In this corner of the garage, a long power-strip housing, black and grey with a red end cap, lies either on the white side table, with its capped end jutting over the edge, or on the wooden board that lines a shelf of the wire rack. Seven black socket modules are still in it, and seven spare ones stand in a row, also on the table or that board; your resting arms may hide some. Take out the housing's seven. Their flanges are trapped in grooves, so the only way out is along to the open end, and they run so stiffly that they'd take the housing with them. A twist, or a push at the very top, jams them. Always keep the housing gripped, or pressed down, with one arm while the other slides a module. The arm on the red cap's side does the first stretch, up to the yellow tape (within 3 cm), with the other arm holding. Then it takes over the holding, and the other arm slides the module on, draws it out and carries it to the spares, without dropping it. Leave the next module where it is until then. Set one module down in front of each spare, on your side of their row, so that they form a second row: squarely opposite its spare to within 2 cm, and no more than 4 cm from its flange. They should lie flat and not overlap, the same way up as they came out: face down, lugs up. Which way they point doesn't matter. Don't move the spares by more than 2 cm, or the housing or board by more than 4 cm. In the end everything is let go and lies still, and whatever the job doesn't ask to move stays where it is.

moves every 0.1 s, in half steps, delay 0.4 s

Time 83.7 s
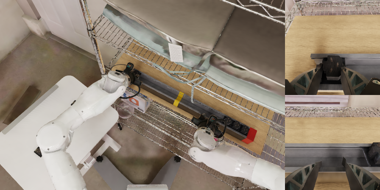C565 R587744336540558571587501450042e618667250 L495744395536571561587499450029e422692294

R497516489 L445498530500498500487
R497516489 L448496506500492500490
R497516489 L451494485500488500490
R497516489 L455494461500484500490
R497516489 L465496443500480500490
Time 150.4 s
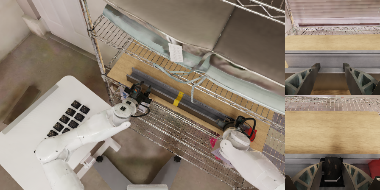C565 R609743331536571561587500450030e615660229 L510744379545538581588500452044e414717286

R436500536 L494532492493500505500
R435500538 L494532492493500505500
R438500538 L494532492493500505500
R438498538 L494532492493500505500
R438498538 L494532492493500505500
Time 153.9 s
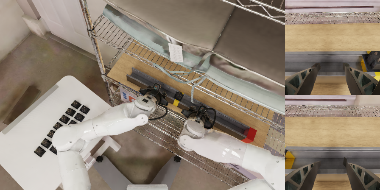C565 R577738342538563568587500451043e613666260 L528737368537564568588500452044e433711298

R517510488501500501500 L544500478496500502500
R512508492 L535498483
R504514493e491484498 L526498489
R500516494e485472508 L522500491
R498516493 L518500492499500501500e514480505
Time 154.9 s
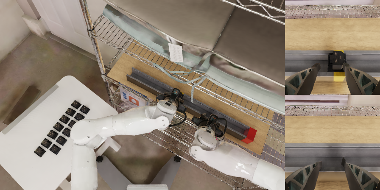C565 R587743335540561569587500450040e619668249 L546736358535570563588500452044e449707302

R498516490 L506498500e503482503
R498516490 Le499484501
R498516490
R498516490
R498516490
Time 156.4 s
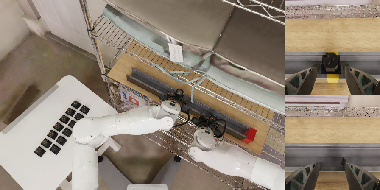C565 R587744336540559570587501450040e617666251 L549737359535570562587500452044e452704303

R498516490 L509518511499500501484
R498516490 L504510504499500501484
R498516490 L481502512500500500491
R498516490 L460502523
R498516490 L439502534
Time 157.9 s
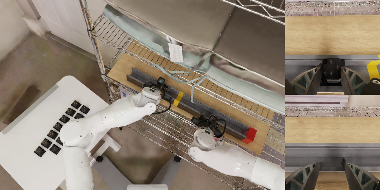C565 R587744336540559570587501450040e617666251 L528744377535571561587500451029e437705300

R498516490 L454498526
R498516490 L453498524
R498516490 L445498530
R498516490 L427500541e470478488
R498516490 L453500527e481476494
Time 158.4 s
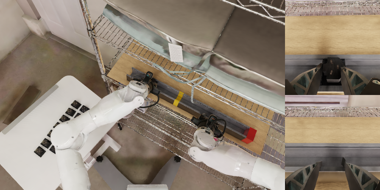C565 R587744336540559570587501450040e617666251 L515744384534571562588500452029e430704298

R498516490 L452498529
R498516490 L443498532
R498516490 L425500540
R498516490 L454500523
R498516490 L456502524500498500495
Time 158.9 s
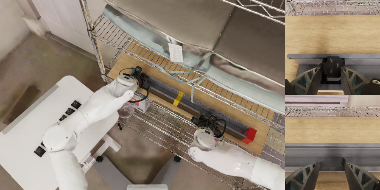C565 R587744336540559570587501450040e617666251 L504743390535571561587499451029e425701296

R498516490 L447502530500500500495e493480496
R500516489 L440502532e493476496
R498516490 L442502531500498503486
R498516490 L439502534
R498516490 L446502529
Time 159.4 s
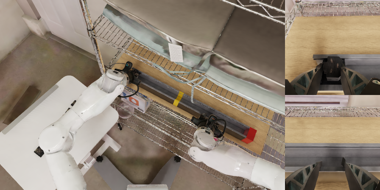C565 R587744336540559571587501450040e617666251 L491743398536570561587499451029e422699294

R498516490 L451500503501494501490
R500516489 L454496479500490500490
R500516489 L456496456500486500490
R498516490 L466500439500486500490
R498516490 L473502432500486500490
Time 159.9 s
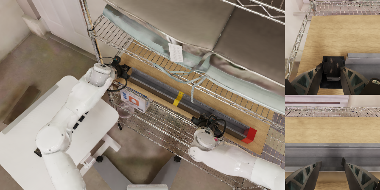C565 R587744336540559571587501450040e617666251 L477743403534571562588500453028e419696292

R498516490 L484500453500490500490
R500516489 L484502453500490500490
R500516489 L472506444500486500490e463494460
R498516490 L465510435500484500490e459496453
R498516490 L477506454501490501490
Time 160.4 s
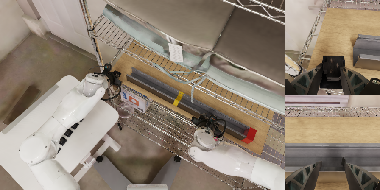C565 R587744336540559571587501450040e617666251 L467743391525571566594500465028e407697283

R500516489 L477510457500488500490
R500516489 L467514448500482500490
R498516490 L461518439499478501490
R498516490 L477514457499486501490
R500516489 L476518458500486500490
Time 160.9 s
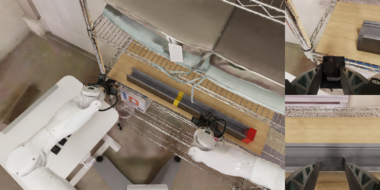C565 R587744336540559571587501450040e617666251 L460744379516570569597500478028e399697274

R500516489 L463524452500480500490
R498516490 L458532442497478500490
R498516490 L474522460500486500490
R500516489 L473522461500486500490e487514469
R500516489 L463524452500482500490
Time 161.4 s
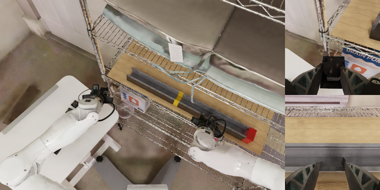C565 R587744336540559571587501450040e617666251 L450749367503570571600500496028e394698265

R498516490 L457528446500478500490
R498516490 L472520463500486500490
R500516489 L473524461499486501490
R500516489 L461524453500480500490
R498516490 L457532444499478501490
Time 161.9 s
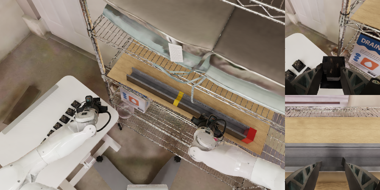C565 R587744336540559571587501450040e617666250 L440754355491570571599499513028e390700256

R498516490 L470522462499486501490
R500516489 L473522461499486499490
R500516489 L461524453500480500490
R498516490 L455530445499478501490
R498516490 L473522461500486500490
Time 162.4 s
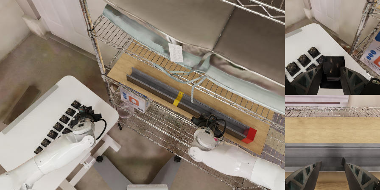C565 R587744336540559571587501450040e617666251 L431760345480571568596500528028e387700248

R500516489 L470522462500486500490
R500516489 L461526453500480500490
R498516490 L455530445497478500490
R498516490 L472520460497486500490
R500516489 L470520462499484501490
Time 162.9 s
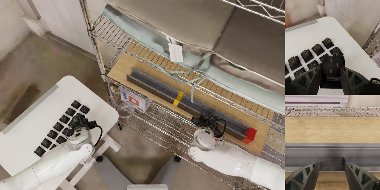C565 R587744336540559571587501450040e617666251 L422766335470570565590499543028e386699242

R500516489 L461526453500480500490
R498516490 L457532444499478501490
R498516490 L470522462499484501490
R500516489 L473522461499486499490
R500516489 L461524453500480500490
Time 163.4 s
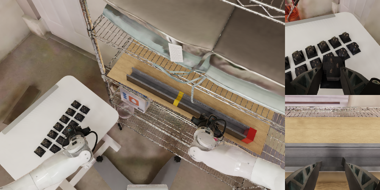C565 R587744336540559571587501450040e617666251 L412772323459571558581500558028e385698236

R498516490 L458526448499480501490
R498516490 L470522462500486500490
R500516489 L476518470500488500490
R500516489 L479514473500488500490
R498516490 L481512477499490501490
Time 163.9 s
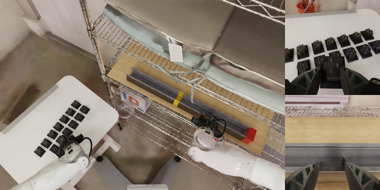C565 R587744336540559571587501450040e617666251 L402778312449571550570500571028e385697231

R498516490 L485510481499492501490
R500516489 L487508485
R500516489 L488508486499496499490
R498516490 L490506488500494500490
R498516490 L491506489e500490506
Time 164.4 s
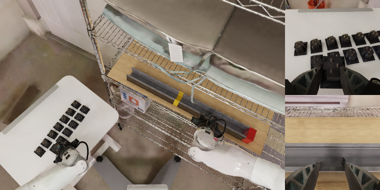C565 R587744336540559571587501450040e617666251 L398781306445570545563500578028e385695228

R500516489 L492508488500496500490e500490503
R500516489 L493506490
R498516490 L496502496
R498516490
R500516489
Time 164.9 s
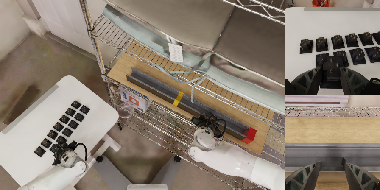C565 R587744336540559571587501450040e617666251 L395783303443571543560500580028e386694227

R500516489
R500516489
R498516490
R498516490
R500516489
R500516489 L488508492500496500490
R500516489 L477514487
R498516490 L457524479499492501490
R498516490e492490506 L444530472499490501490
R500516489e492488506 L457522479500492500490
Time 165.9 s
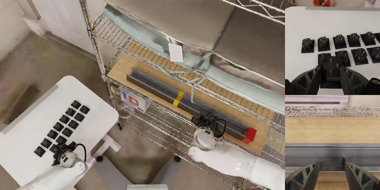C565 R587744336540559571587501450040e617666251 L394783302443571542559499581028e386693227

R500516489 L455522478500492500490
R500516489 L448528477500490500490
R500516489 L457522476499492501490
R500516489 L465528484500494500490
R500516489 L466544487
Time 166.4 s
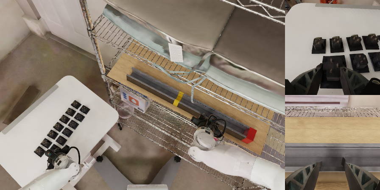C565 R587744336540559571587501450040e616664251 L383789298441571539554499584028e386692225

R500516489e493492507 L474552490
R500516489e493492507 L487552496
R500516489 L496538502
R500516489 L497522500
R500516489 L501510501500498500514
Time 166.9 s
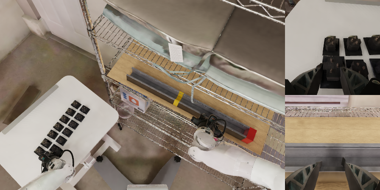C565 R587744336540559571587501450040e616664251 L374798293439571535549500587028e386693226

R500516489 L503504500
R500516489
R500516489 L500500500500500500491
R500516489 L500500500500500500490
R500516489 L500500500500500500494
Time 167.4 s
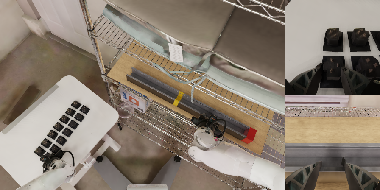C565 R587744336540559571587501450040e615663251 L373804293438571535549500587040e385696229

R500516489
R500516489
R500516489
R500516489 L500498500500500500508
R500516489 L500496500500500500508
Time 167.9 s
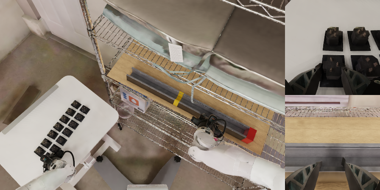C565 R587744336540559571587501450040e615663251 L373804293438571535549500587032e385696229

R498504493 L508480497500500500505
R499494499 L514466494
R498484496492502503500 L525448499
R498474496490500505500 L534438502
R500468497492500506500 L536438506
R484452496490502507515 L548438522501502499517
R467432494490502507515 L561432540501502501517e498500514
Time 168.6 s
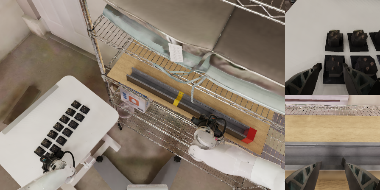C565 R587743335539562568587499450040e615662249 L375798291438571534548501588039e386693227

R469438501496500504517 L555444543503502500515e498506523
R479458502497500503509 L541466530501502499506
R490482499499500501505 L518484513
R497490503 L509494508
hold
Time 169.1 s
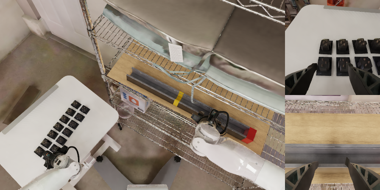C565 R582731334536570562587500450057e615661245 L387782297438570534548500588058e386691224

hold
hold
hold
hold
hold
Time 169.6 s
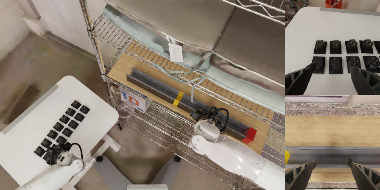C565 R580729334535571562587500450061e614659244 L389780298438571534548500588061e386692226

hold
hold
hold
hold
hold
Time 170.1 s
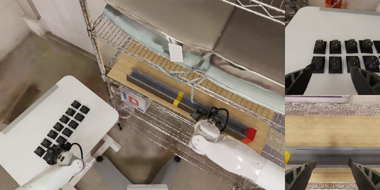C565 R580729334535570562587500450061e614659244 L389780299438571534549500587061e386692226

hold
hold
hold
hold
hold
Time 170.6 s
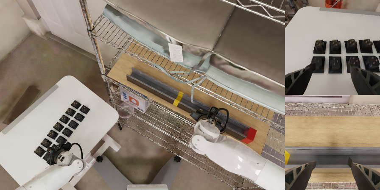C565 R580729334535570562587500450061e614659245 L389780299438571534549500587061e386692226

done
